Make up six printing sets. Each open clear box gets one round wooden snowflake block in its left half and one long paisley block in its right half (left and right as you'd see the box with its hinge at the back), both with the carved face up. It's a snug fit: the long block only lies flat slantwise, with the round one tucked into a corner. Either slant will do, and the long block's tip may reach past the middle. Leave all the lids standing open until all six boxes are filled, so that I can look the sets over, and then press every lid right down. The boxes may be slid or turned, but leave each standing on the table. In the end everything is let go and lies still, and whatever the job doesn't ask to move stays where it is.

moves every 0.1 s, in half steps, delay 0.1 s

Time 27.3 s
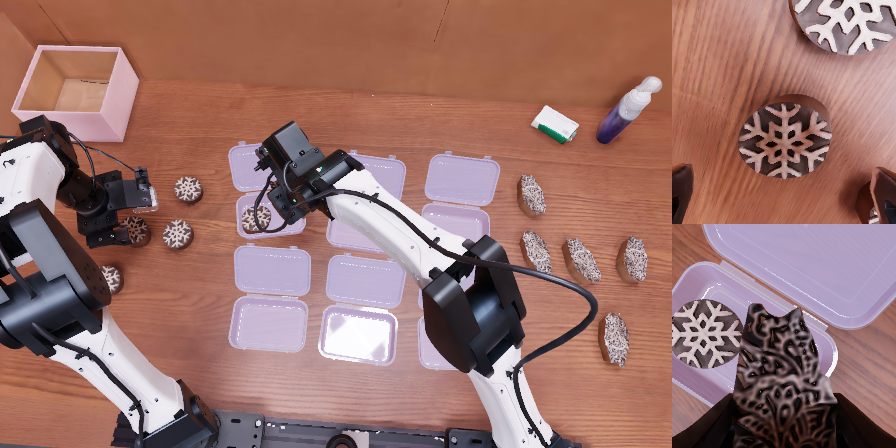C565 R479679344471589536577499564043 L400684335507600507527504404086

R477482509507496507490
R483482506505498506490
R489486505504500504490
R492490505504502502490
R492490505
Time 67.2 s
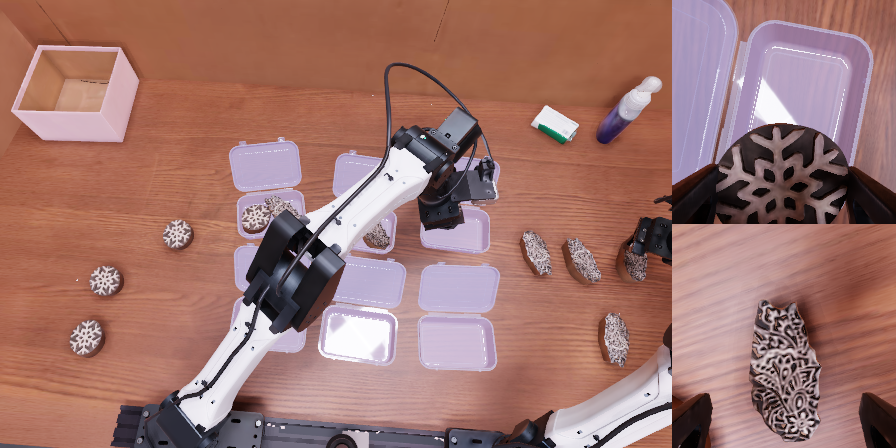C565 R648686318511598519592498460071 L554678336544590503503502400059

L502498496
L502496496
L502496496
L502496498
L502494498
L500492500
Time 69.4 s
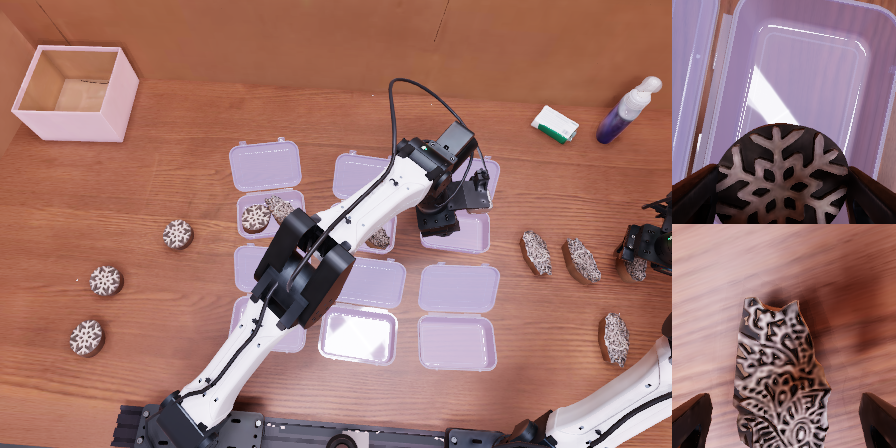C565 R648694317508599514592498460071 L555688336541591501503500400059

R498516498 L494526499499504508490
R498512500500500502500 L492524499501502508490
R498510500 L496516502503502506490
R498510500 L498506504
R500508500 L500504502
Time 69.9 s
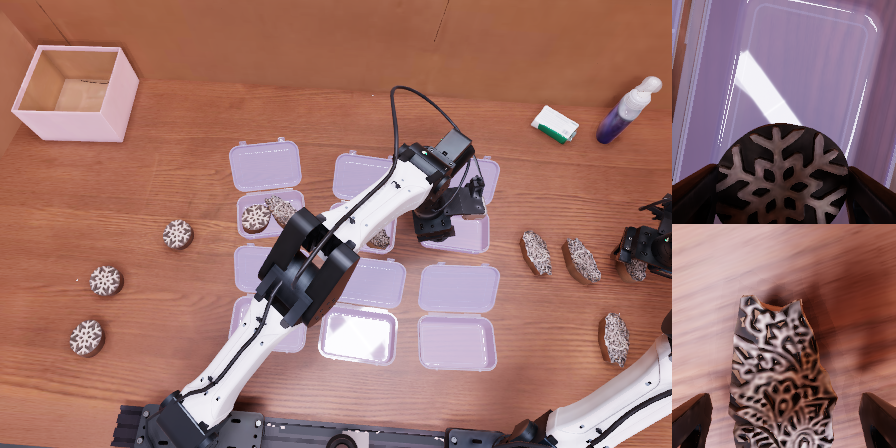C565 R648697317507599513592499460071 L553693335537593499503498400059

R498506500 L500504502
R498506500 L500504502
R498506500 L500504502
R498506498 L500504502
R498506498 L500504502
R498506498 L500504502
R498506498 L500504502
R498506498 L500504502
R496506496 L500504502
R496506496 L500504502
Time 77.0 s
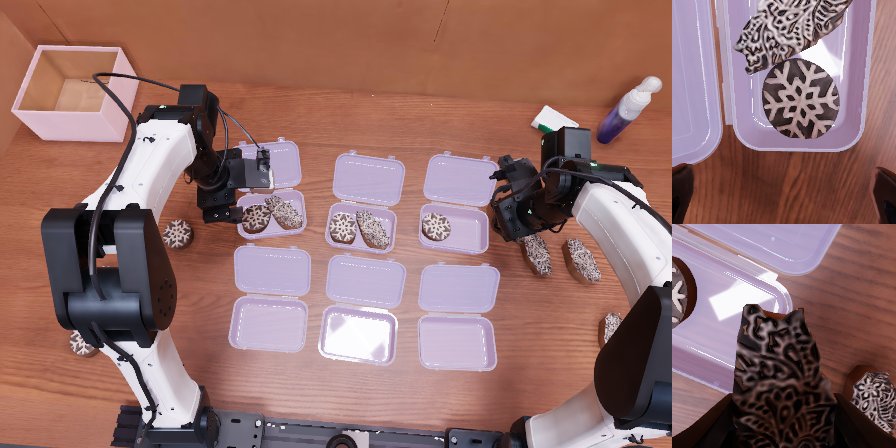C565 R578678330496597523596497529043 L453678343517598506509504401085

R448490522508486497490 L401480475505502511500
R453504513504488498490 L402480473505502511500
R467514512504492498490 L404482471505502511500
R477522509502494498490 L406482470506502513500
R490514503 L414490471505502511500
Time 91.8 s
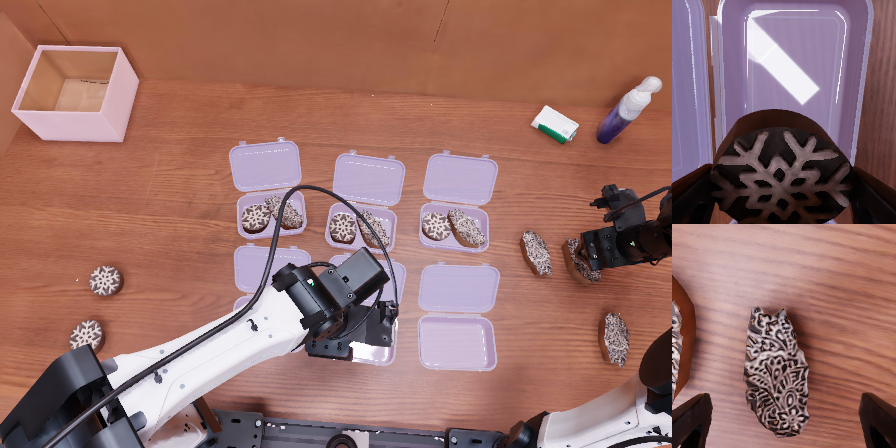C565 R622683318504597524599493514071 L503679283520598504487507401063

R493520491494500505500
R493516493494500505500
R493516493496500504500 L500496500
R495516492496500504500 L502496500
R495516492496500504500 L502496502
R495516492496500504500 L502496502
R495516492496500504500 L500496502
R495516492496500504500 L500496502
R495516492496500504500 L500496502
R495514494 L500496502
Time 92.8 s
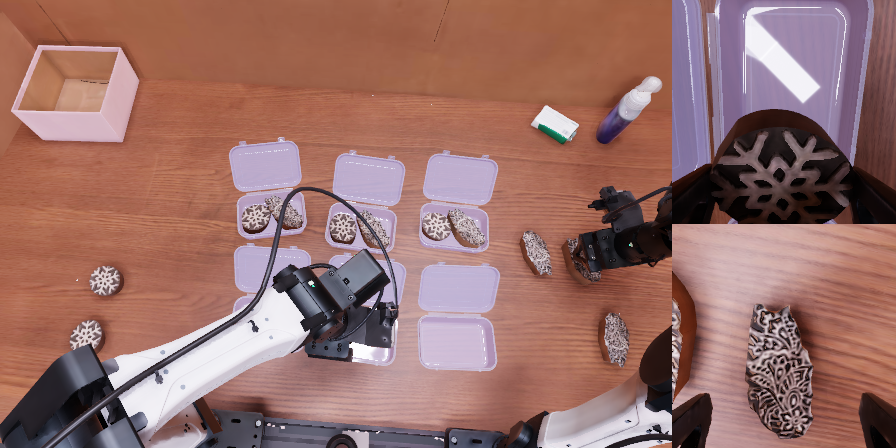C565 R622685317503597523599494515071 L503680283519598505487507401062

R496508496 L500496502
R496502498 L500496502
L500496502
L500496502
hold
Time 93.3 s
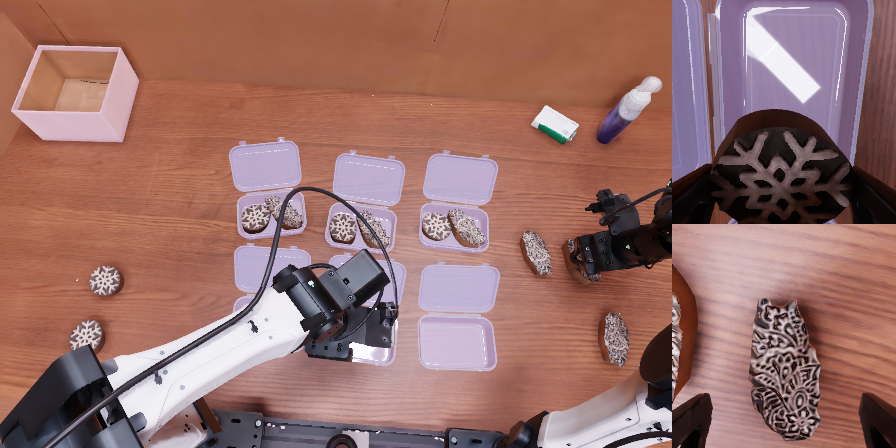C565 R621686316502598521599495515071 L503679283520598505487508401062

hold
hold
hold
R502510500498498498500 L498512502501502506490
R508520499494498497500 L494524503499504510490
R510532497492498499500 L492540505496504515490
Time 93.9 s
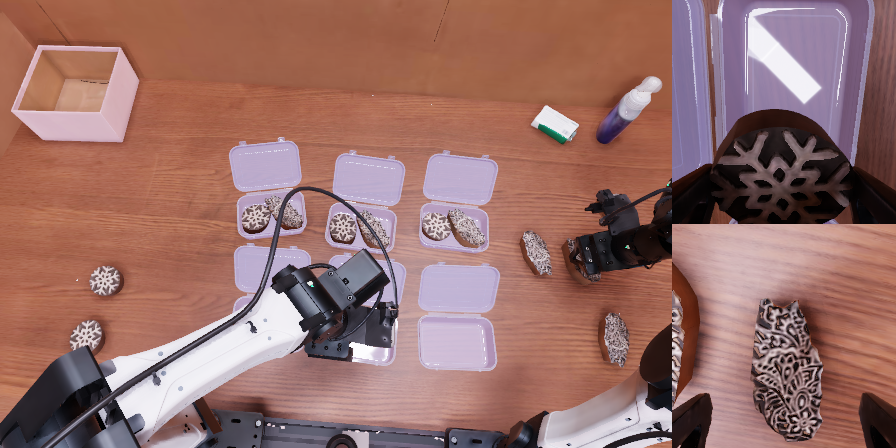C565 R621687316501598521599496515071 L503679283520598506487508401062

R510538497492498499500 L492556501492504519490
R512524501496498496500 L492546499494504515490
R510520501496498496500 L494540499493504513490
R510518499496498496500 L496538498493504511490
R510520499496498496500 L496544498493504513490
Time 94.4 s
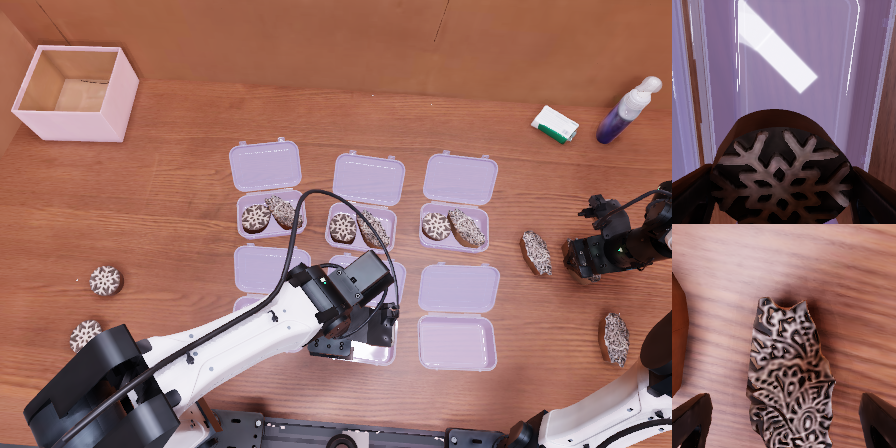C565 R621692316499598518599498516071 L503685284514599503486505401062

R510518499 L496538498493504511490
R508516499496500496500 L494534497495504511490
R506516497 L492532497495502511490
R504516498496500498500 L490532497495502513490
R506514499 L487532495493502513490
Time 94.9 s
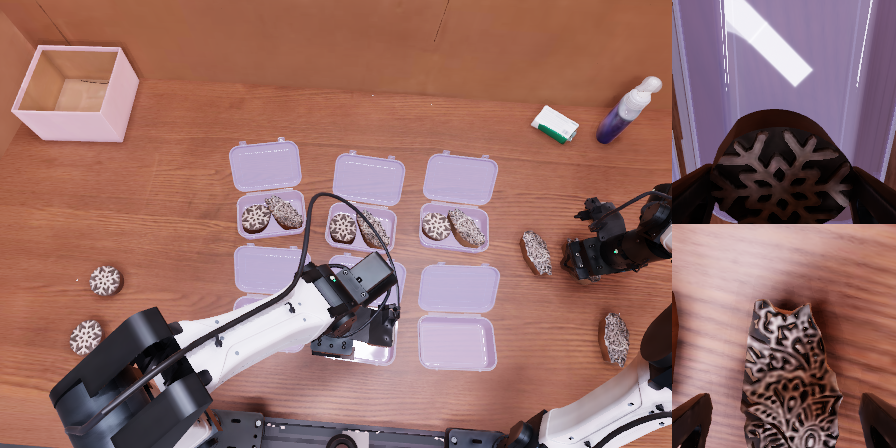C565 R621695316498599517599499517071 L503690284510600501486502401062

R506512499496502498500 L490528497495502511490
R506508499 L492522497497502508490
R506504499 L494518499497502506490
R508502501 L494516497497502506490
R508500501 L494516497497502506490
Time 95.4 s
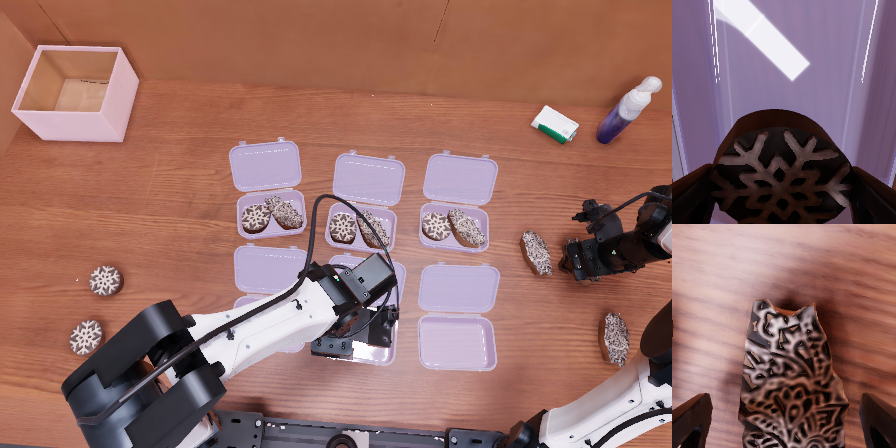C565 R621697316497599515599500517071 L502692284507600500486501401062

R508500501 L494516497497502506490
R508500501 L494516497497502506490
R508500499 L494516497497502506490
R508500501 L494516497497502506490
R508500501 L494516497497502506490
R508500501 L496512496
R508500501 L498506498
R508500501
R508498501
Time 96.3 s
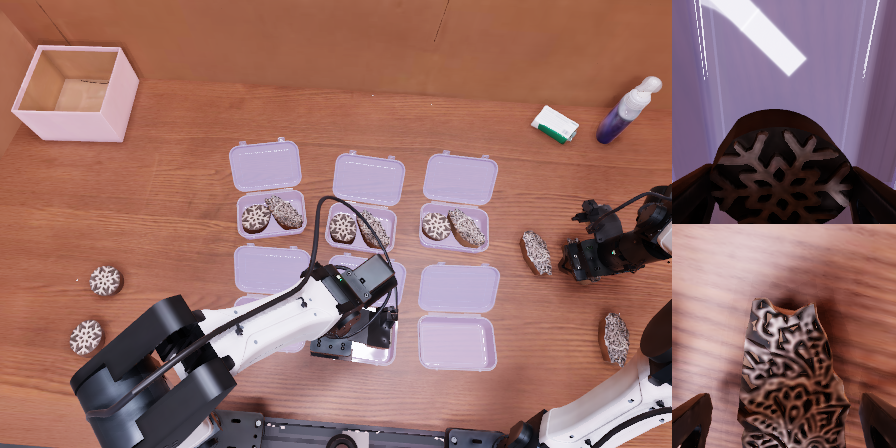C565 R621697316497599515599500517071 L501694284505600499485499401062

R508498501
R506498501
R506498501
R506498501
R506498501
R506498501
R506498503
R504498504
R504498504
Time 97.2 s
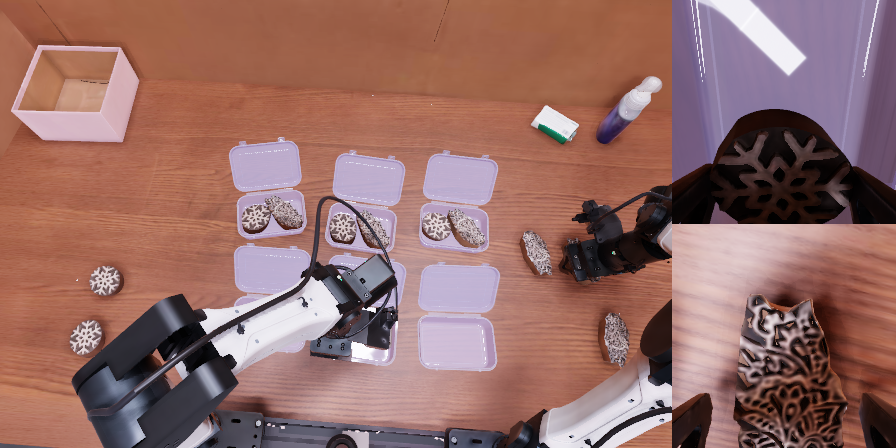C565 R621697315498599514599500516071 L501694284504600499485499401062

R504496504
R504496504
R502496504
R503496506502500500460 L500500500500500500514
R502496504502500500460 L500500500500500500506
R502496504502500500460
R503496506502500500460
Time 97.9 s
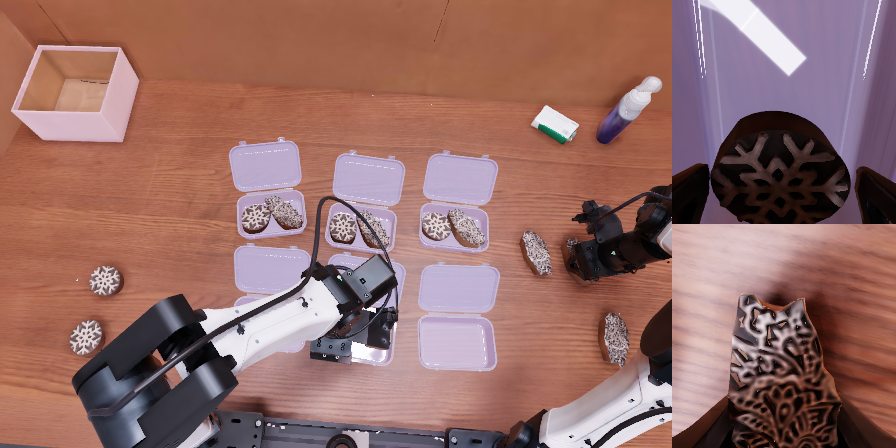C565 R621698315498599514599499516043 L501694284505600499485499401070

R503496506502500500460
R503496506502500500460
R501496506
R503496506
R503496506
R503496506 L500472500503498494500
R501496506 L502444502509498487500
R503464506508500497490 L499414506512496483500
R503430508513502492490 L495398513514492482500
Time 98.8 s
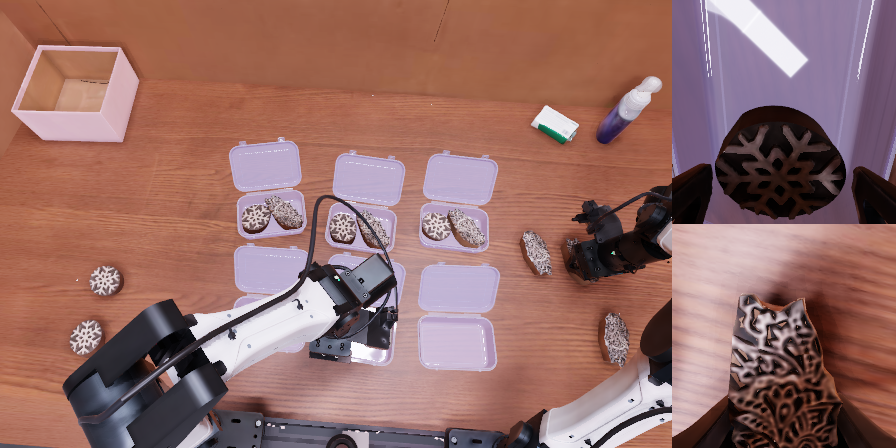C565 R621698315498599514599499516043 L501691283507600500485501401068

R503404508517502490490 L469424508509488489518
R505380511521502488490 L451446508507486493518
R505400511517502490490 L455466509506488495509
R483428496513498494490 L446480504504486498500
R461446476508494499490 L436486501502484500500
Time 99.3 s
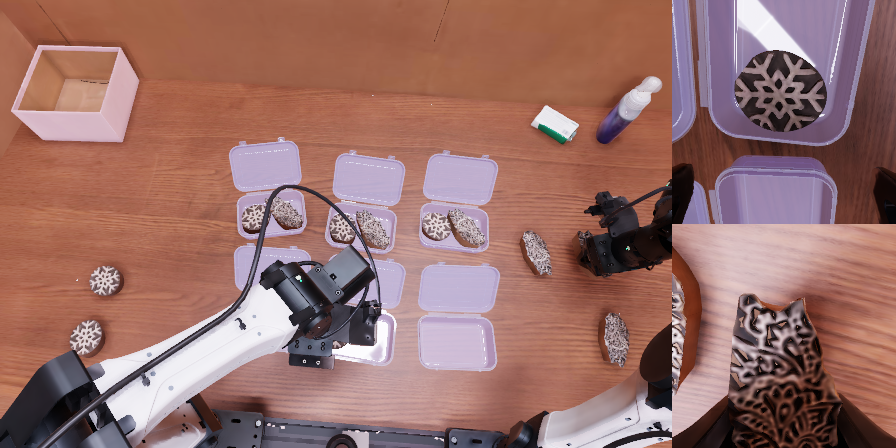C565 R621686315501598519599496515043 L494680283510599504490505401086

R456458467506492501490 L444484502502486498500
R449466457506492501490 L442484503504486496500
R441474454508490503490 L432488502504484496500
R432476449510490503490 L423488499502482496500
R430476452510488503490 L425488496501482494500
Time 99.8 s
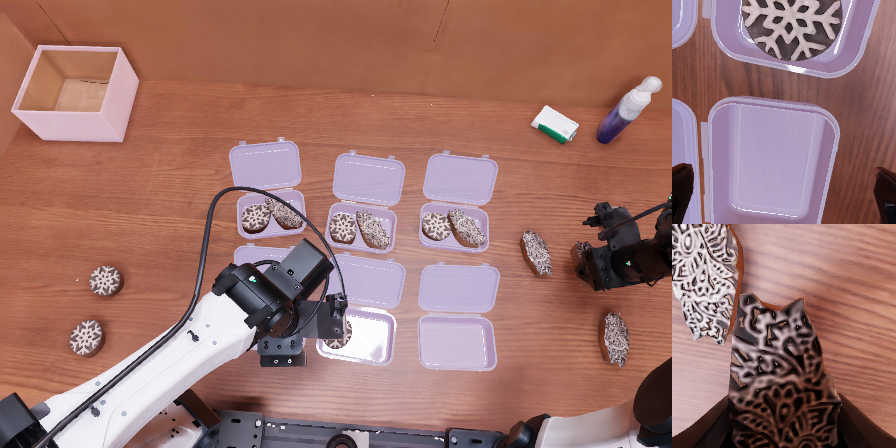C565 R614680306501598519599496516043 L480678283509599506502506400086

R426480452508490503490 L427492494499482494500
R424484448507492505490 L429494494501484494500
R439490463507494507490 L453496493501490494500
R437492463507494507490 L451496493502492496500
R429494462505494508490 L441496493500488496500
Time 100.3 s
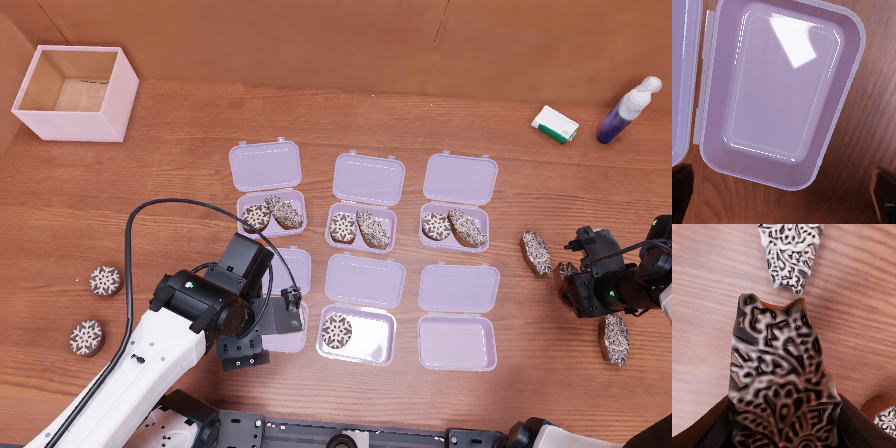C565 R603678296500598522598496519043 L465677284508599508516507401086

R416494455505492506490 L427496494502484496500
R414494455504494504490 L427496494504486496500
R415496457504494504490 L427498494504488496500
R417498459 L429498494502490496500
R421500463502498504490 L428494502504492496500
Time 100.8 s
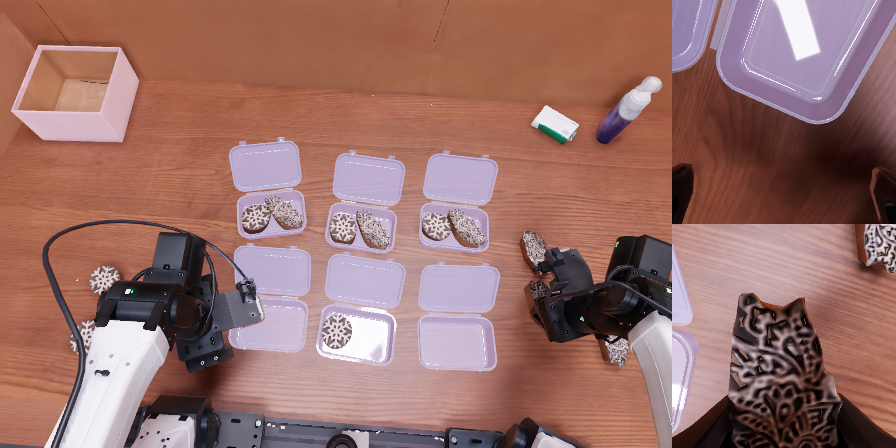C565 R587677288497597523597497526043 L449677284506599510532508406086

R424500464500498504490 L429490512506492497500
R447502474 L453488513506498497500
R443502476500502504490 L449486514506496497500
R433504475500500504490 L436480517510492499500
R419502477502498504490 L419480517512486499500
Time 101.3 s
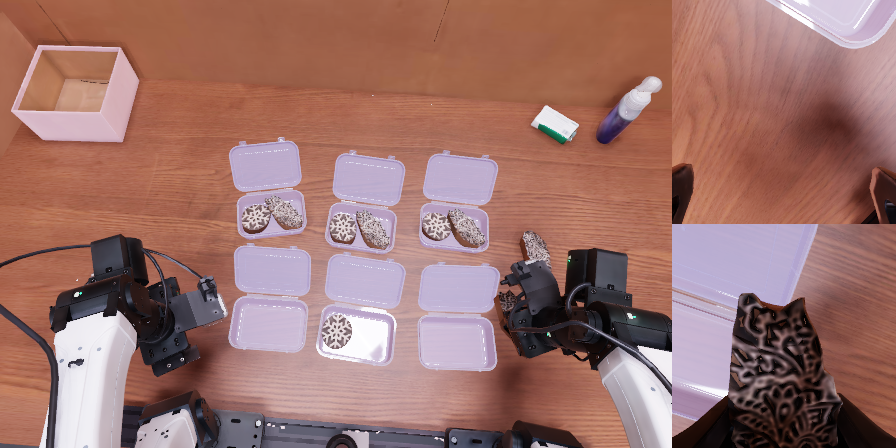C565 R573676283494597524595499531043 L435678283505600508541505409086

R419500481502502504490 L415480518512488501500
R420498491500504504490 L417480517510488501500
R423496499500506504490 L417480517510490503500
R448494504502510504490 L442480517510494503500
R446490506504508504490 L437480515510492503500
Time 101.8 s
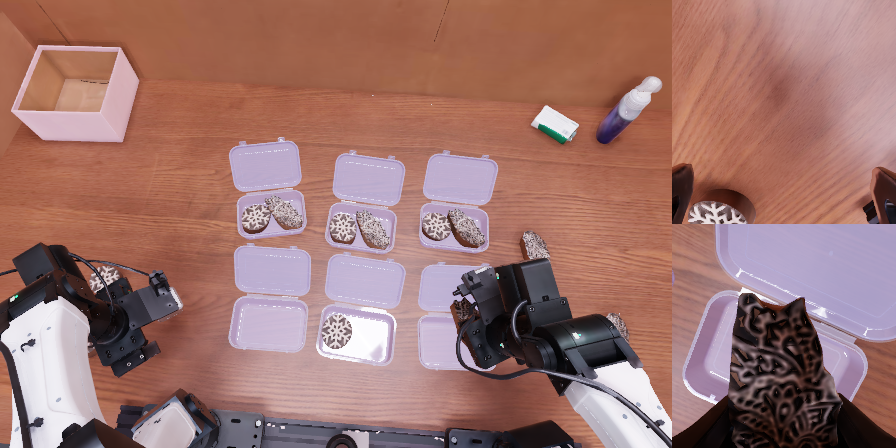C565 R555676281489597524593502538043 L418678283504600509553506415086

R434486507506506503490 L427482514510488501500
R447484510506504503490 L439482515510490501500
R443482514509506505490 L439482513510490503500
R433480516509504505490 L429482514510486503500
R445478514509502505490 L439482515510488503500
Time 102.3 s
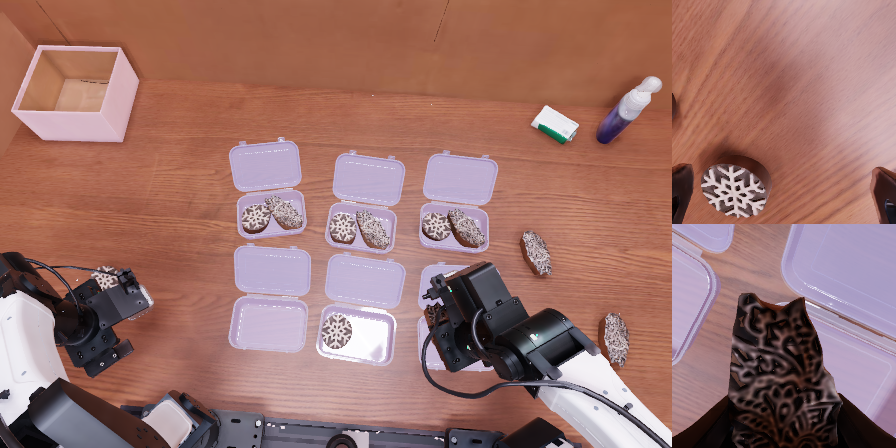C565 R544677279488597521592503539043 L407678283503599510559506419086

R441478515509504507490 L439486511508488503500
R431480514509502507490 L431488510508486503500
R413480512509498507490 L416494507509482505500
R417482511509500507490 L418500505507484505500
R443482512509502505490 L444496504507488505500
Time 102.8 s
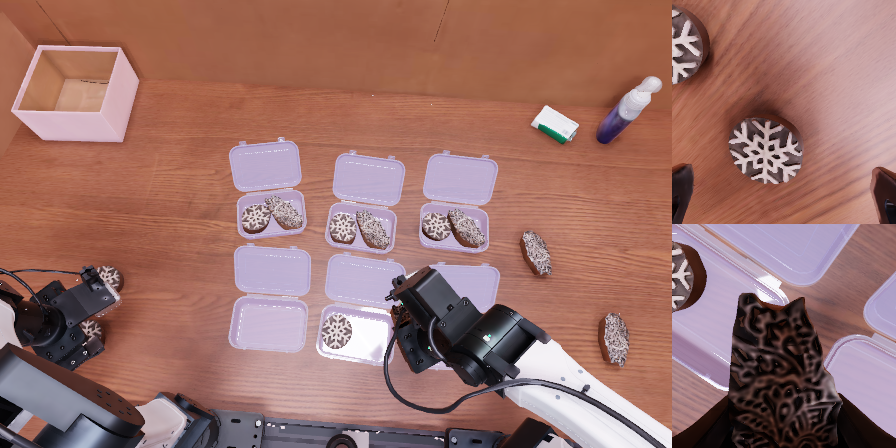C565 R529677279485597521590505542043 L394680283501599510567507426086

R451486514509504505490 L464504502504490504500
R453488513509502505490 L476510499502490502500
R449490512509500507490 L481518496500490498500
R461486510509500505490 L487516493500490498500
R473490509506502503490 L491506495502492500500
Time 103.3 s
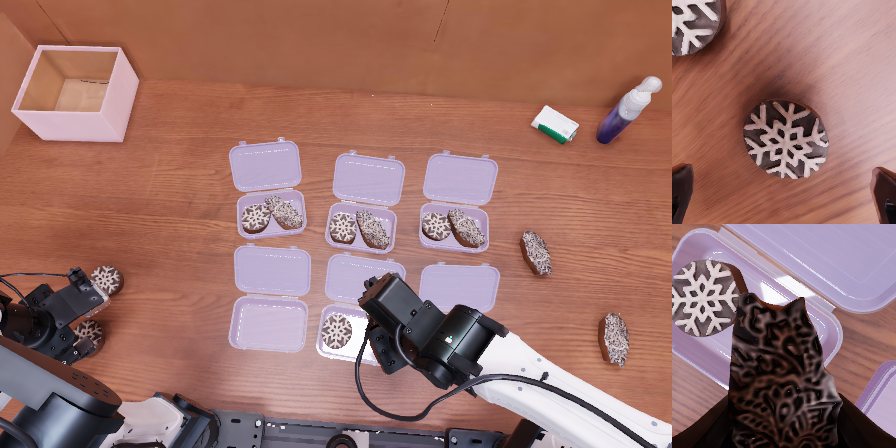C565 R520679279484596521590505543043 L389683283500599510569507428086

R481496508506502503490 L496500496502492500500
R483500508506500503490 L498500496502494498500
R487502506506500501490 L500500496502494498500
R492506501
R494510499 L500500498
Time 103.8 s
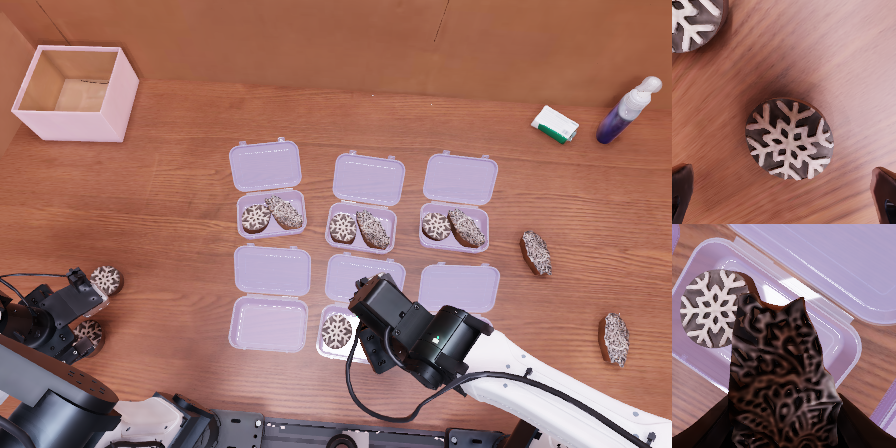C565 R517680280483596522590506543043 L388684283500599510569508428086

R498512496502498500490
R504512496
R505510493
R505506493
R506506495
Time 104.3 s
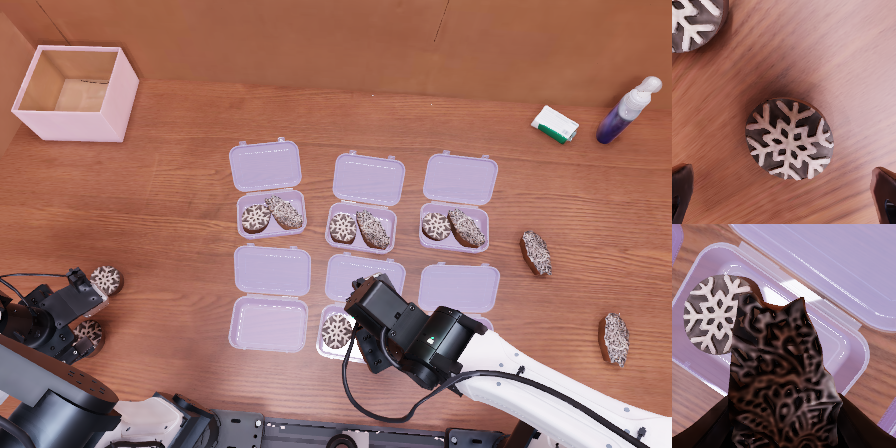C565 R516681280483596523590506543043 L388684283500599510570508429086

R504506496
R506506495
R504506496
R504506496
R504504496
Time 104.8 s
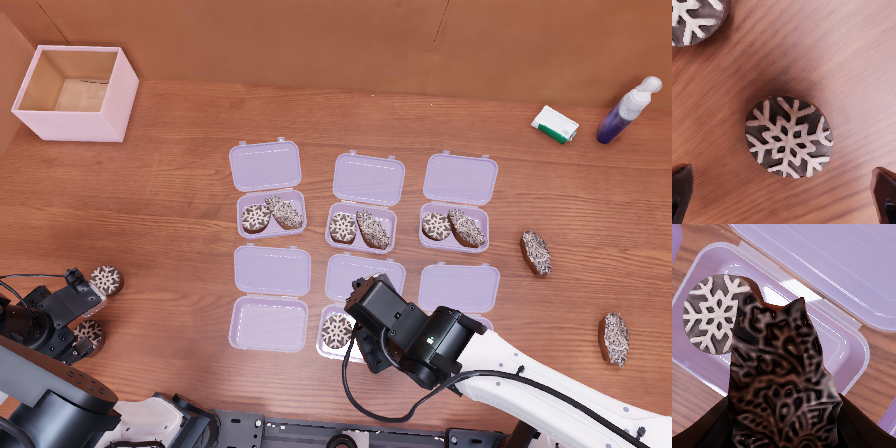C565 R516681280483596522590506543043 L388684283500599511571508430086

R506504495
R506504495
R506504495
R504504496
R504504496
R504504496
R504502496
R504502496
R504502496
R504502496
R502502496
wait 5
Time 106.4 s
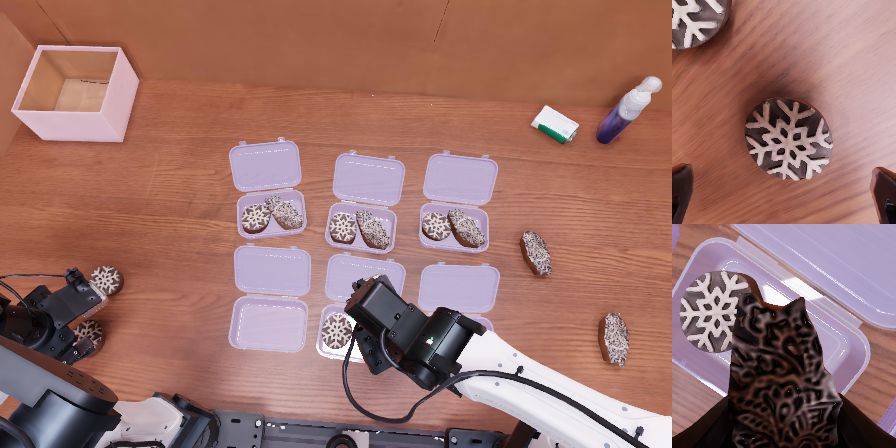C565 R517682280483596522590506543043 L388684283500599511571508430086

hold
R502496502
R500496502
R500496502
R500508502500502498490 L498510498496502500500
R498520502498504496490 L495522494492504499500
R500536502493504491490 L495534494492504497500
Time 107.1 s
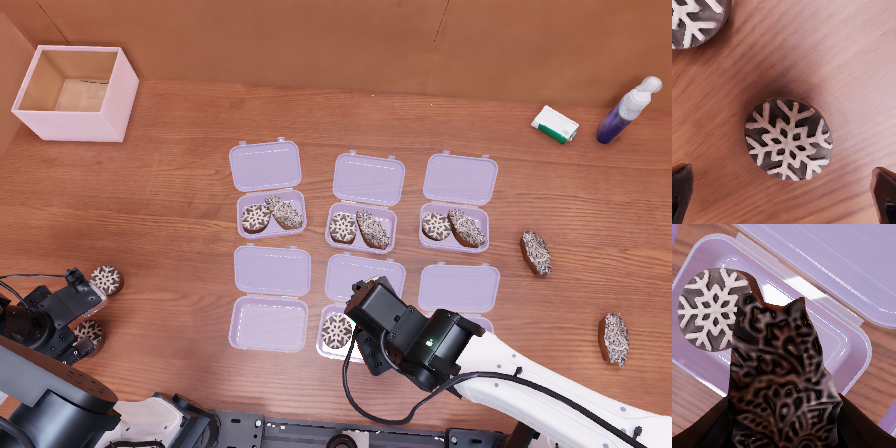C565 R516682280483596523590505543043 L388684283501599511572507430086

R502550500490504487490 L497540494489504495500
R504538500493504491490 L497528494492504497500
R502532500493502493490 L497524494492504497500
R502532500493502493490 L496520496494504499500
R502534500493502493490 L496522496494504499500
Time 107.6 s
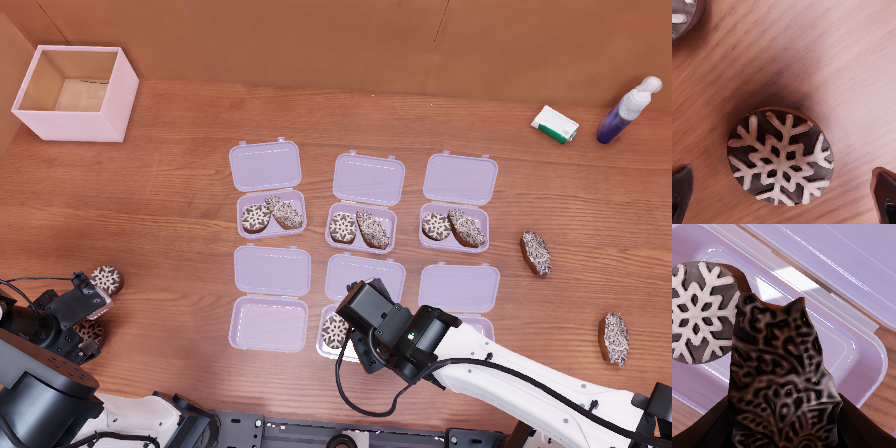C565 R516689280489598519591503542043 L388690282505600507572501430086

R502528500495502492490 L496518498496506498500
R502524500495502494490 L498516498496504498500
R502524500495502494490 L498514498
R500524500495500494490 L498512500496504498500
R502524500495500494490 L500514500
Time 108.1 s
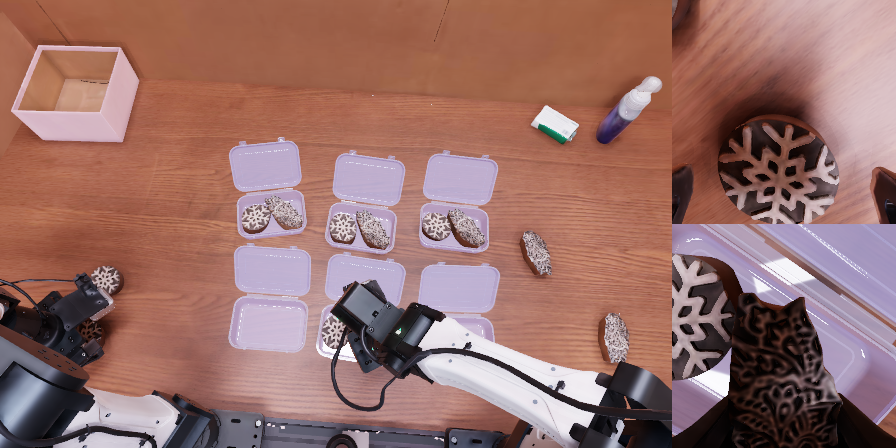C565 R516694280492598516591501542043 L388693282507600506571499430086

R502520500 L500512500498502498500
R500512500 L496506500
R502508500 L496504502
R502508500 L498504500
R502508500 L498504500
R502508500 L498504500
R502506500 L498504500
R502506500 L498504500
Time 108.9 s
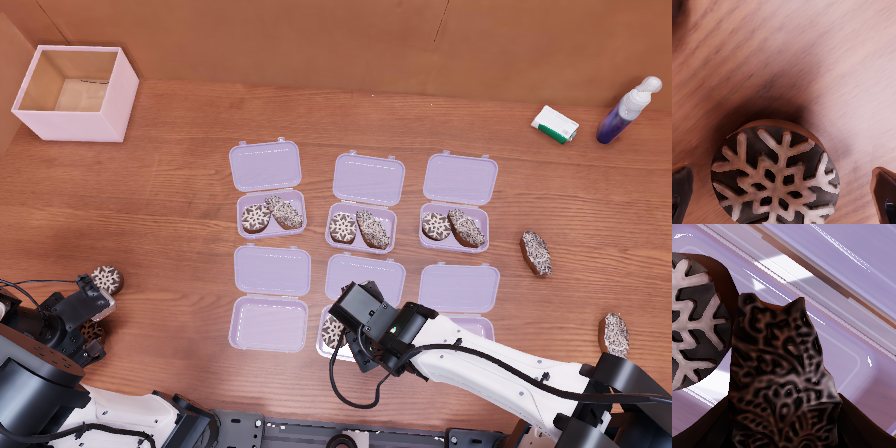C565 R516696280493599515591500542043 L388695282508600505571498430086

R502504500
hold
R502504500
hold
hold
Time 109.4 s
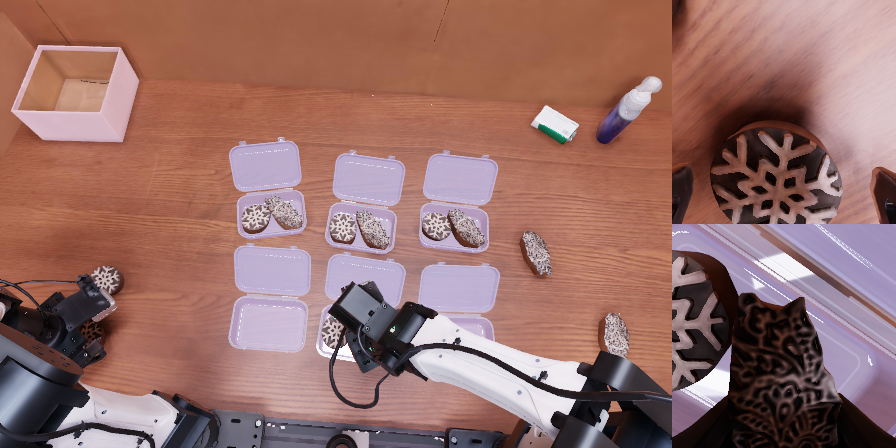C565 R516696280493599515591500542043 L388695282509599505571498430086

hold
hold
hold
hold
hold
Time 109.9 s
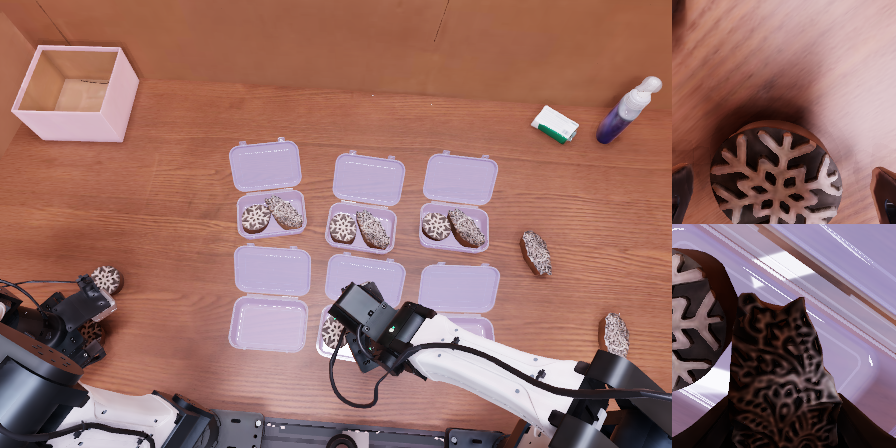C565 R516697280494599515591500542043 L388695282508600505571498429086

hold
hold
R500500502500500500514 L500500502500500500460
R500500502500500500508 L500500502500500500460
R498498502500500500506 L500500502500500500460
R500500500 L500498500500500500460
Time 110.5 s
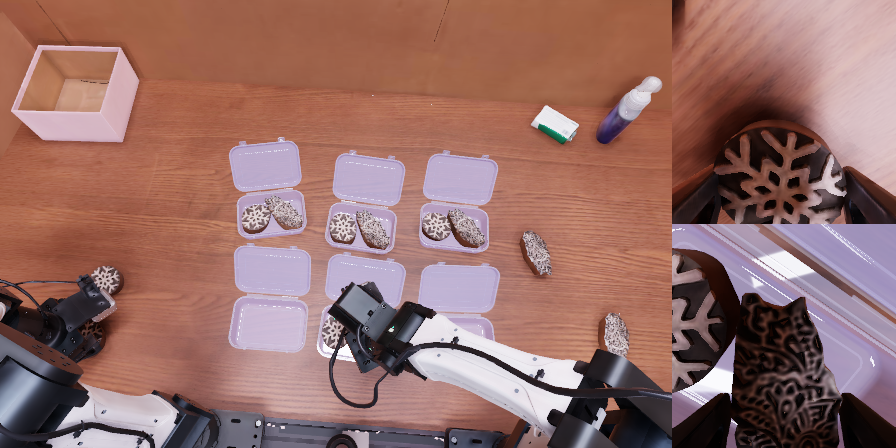C565 R516697280494599515591500542051 L388695282508600505571497429056

L500498500500500500460
L500498500500500500460
L500498502
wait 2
R498470502505498506500
R496442502509498511500
R495412509514498517500 L496472500503498506490
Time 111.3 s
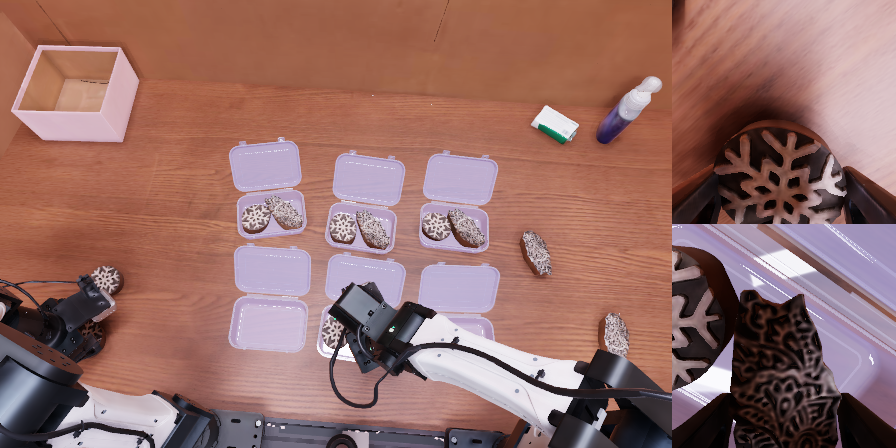C565 R517696279494599515591500542050 L388695282508600505571497429056

R492394517516498518500 L494446503507496511490
R504398520512500513522 L491418507512498519490
R511402523510502513522 L484398516515498524490
R529416527507504511511 L513414513514506517490
R542428530507504509500 L538432512511516509490
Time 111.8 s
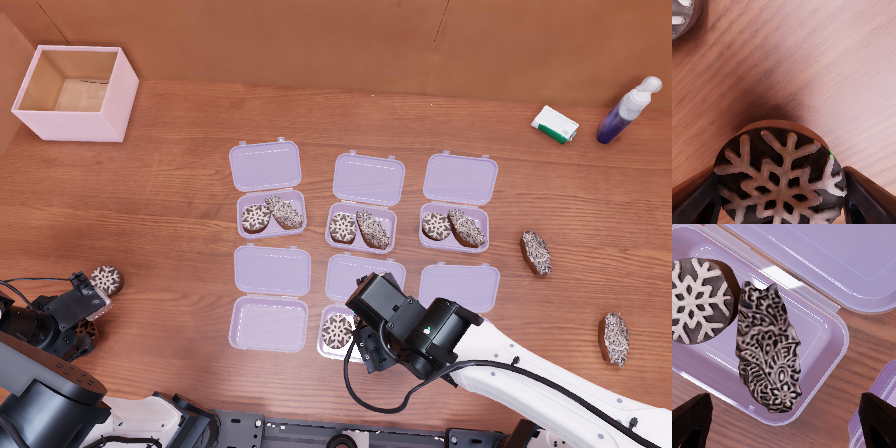C565 R521680280490598519592502539071 L389686281503600508571503429056

R553452524505502508500 L558448514511522505490
R561468519503500506500 L568460514512526503490
R541480509 L554476512510518501490
R545488505500496504500 L556480514512520501490
R555494504498498502500 L568482512512522499490
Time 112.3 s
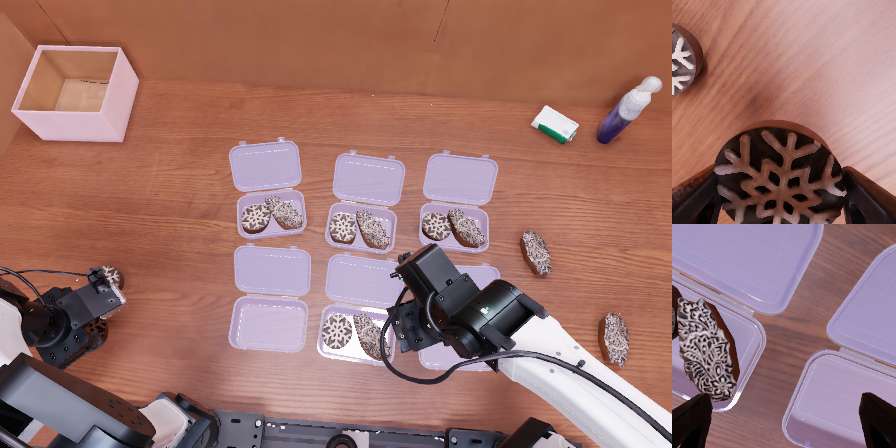C565 R534674286491597522595501533071 L399678283501599511562508422056

R569496508500502502500 L582482513514524498490
R570496512500500502500 L582482515514524498490
R568492514502500502500 L584486515514524496490
R565488519502498502500 L586490512512524497490
R563490527502498502500 L586492510511522495490
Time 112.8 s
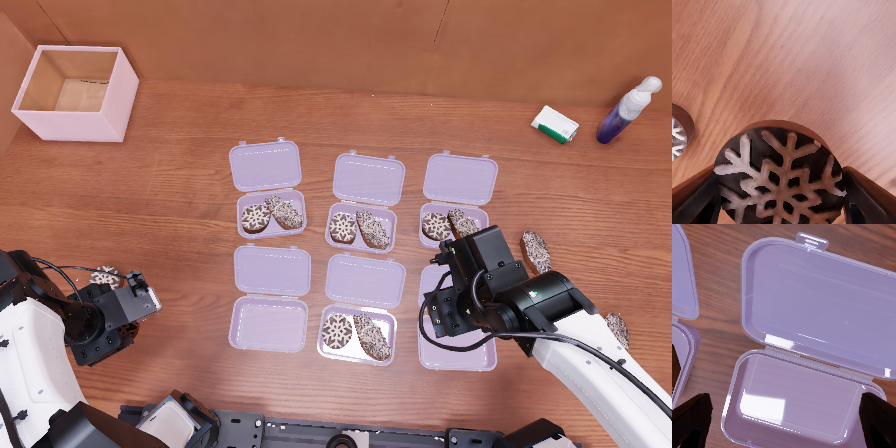C565 R549673291494597523597500524071 L413676284503599515547512413056

R560492535502496502500 L585492508511520495490
R535492528502494504500 L559494507509512495490
R534486534506494503500 L561494505509512493490
R545478541511496505500 L569494504507514493490
R560476550510500503500 L581492505509518493490
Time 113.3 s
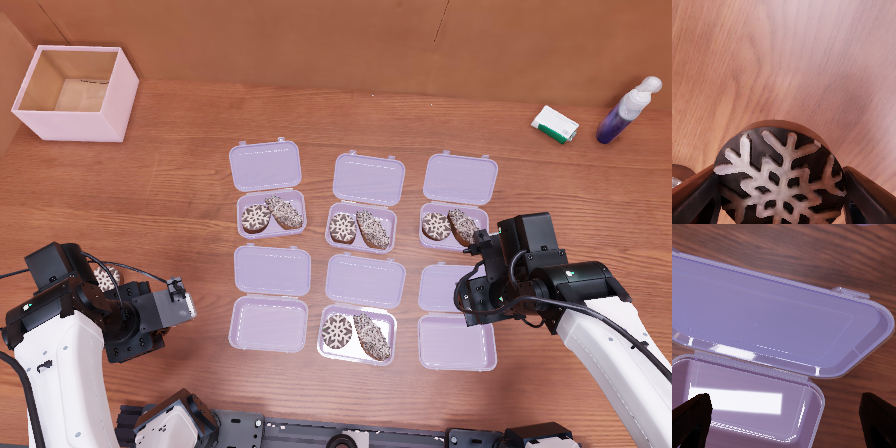C565 R563675295497598521598499520071 L427675285506598518532515407056

R562478551508498503500 L583492505509518493490
R561478556508498503500 L579494507509516493490
R561478558510498503500 L578494509509514495490
R559478560510498501500 L577496505508514495490
R559478562510498501500 L575494506508512495490
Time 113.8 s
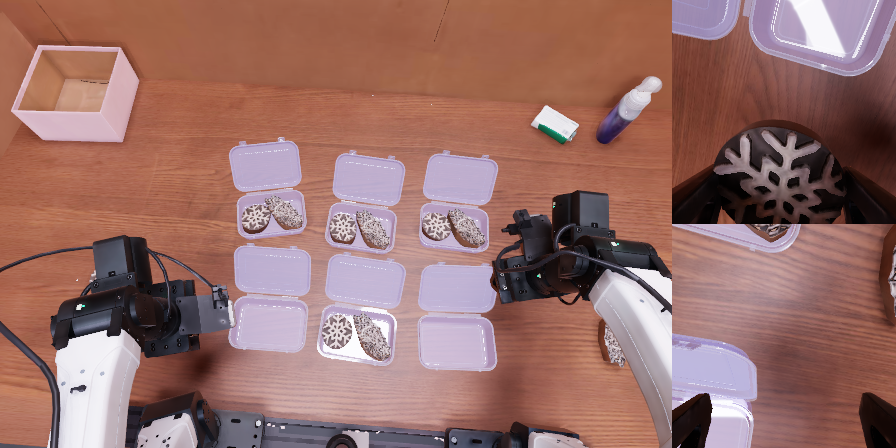C565 R578674302499598522599498513071 L443674287511597521514519403056

R560478564510498501500 L571502504503512494490
R560478566510500501500 L569510502499510494490
R556480568510500501500 L564516501499510494490
R554484570508500501500 L562518499500510496490
R550496567508500501500 L546522499502504496490
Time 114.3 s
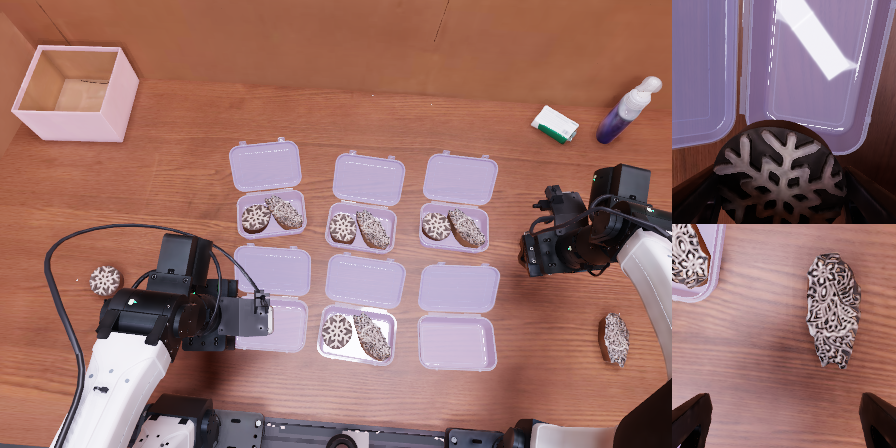C565 R592674313502597522600496508071 L459675288517596521498521402056

R545506563508500501500 L532528498500500498490
R527502545508498503500 L516522496
R515510528506496503500 L508512495
R506512521506496503500 L504504500
R504520518504498504500
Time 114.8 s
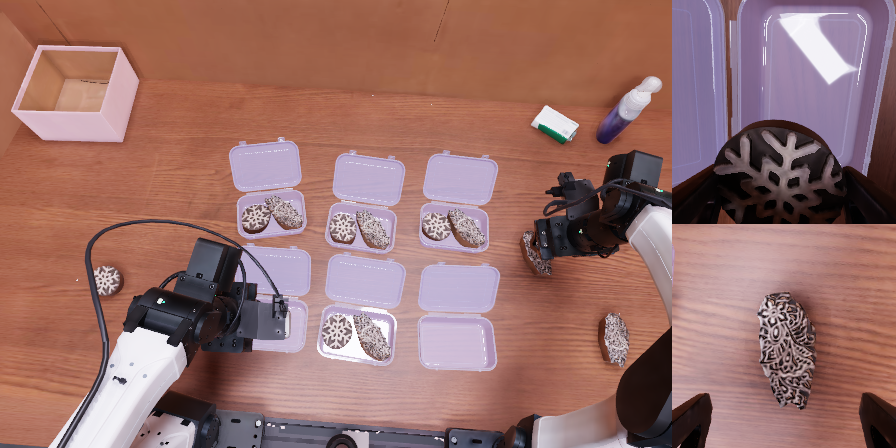C565 R600678320503597523600496506071 L464679288518596520495521402056

R501524508501498506500 L504502500
R498522502499498506500 L504502498
R494522501
R492522501
R490524499498498504500
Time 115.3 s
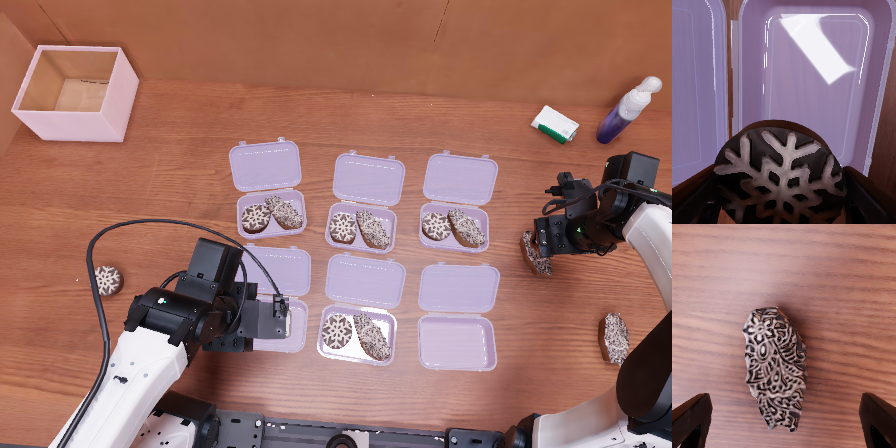C565 R602682322503597524600495505071 L464679288518596520496521402056

R488524497
R490524497
R492520497
R492516497
R492512497
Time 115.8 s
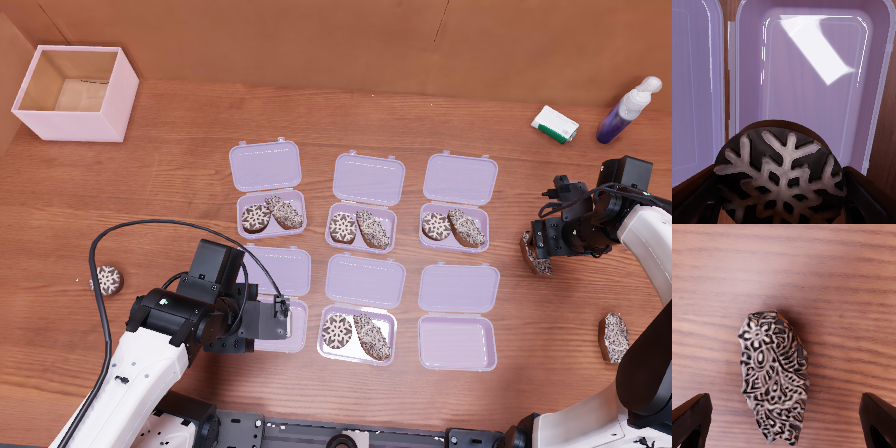C565 R602685322503597523600495505071 L464679288518596520497520402056

R494508497
R491508495
R492508497
R494508497
R494508497
R494506497
R492506497
R492506497
R494506497
R494508497
R494506497
R492506497
R492506497
R492508497
R494506497
R494508497
R492508497
R492506497
R494508497
R494508497
R492506497
R492506497
R494506497
R487518495497498506500 L496512498494504505490
R483530496495496511500 L490524497489508509490
R483542496493496511500 L489542495481510512490
R481546496491496513500 L491550495477510513490
